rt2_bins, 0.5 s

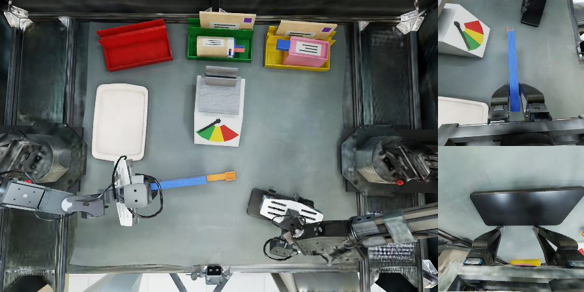R -99 -200 14, 27 -9 -96, 27 96 -2, 64. L -70 149 62, 7 -64 -76, -99 -12 1, 17. Camera -10 -1 705, 7 -2 -100, 0 -100 2

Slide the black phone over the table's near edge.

0 82 142 129 128 127 130 6 128 128 128 128 128 128 255
